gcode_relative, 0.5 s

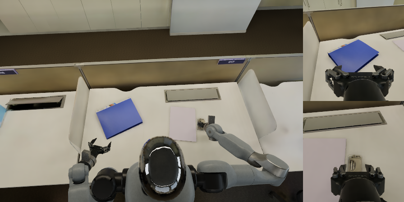R 459 -397 55, 57 -8 -82, -14 -99 0, 63. L 308 333 199, 80 -23 -55, -28 -96 -1, 102. Camera -108 33 1344, 52 -2 -85, -5 -100 0

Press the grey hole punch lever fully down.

T1 G91 G1 X-0.9 Y-7.6 Z-3.3 A0.2 B-0.4 C0.1 S4.0
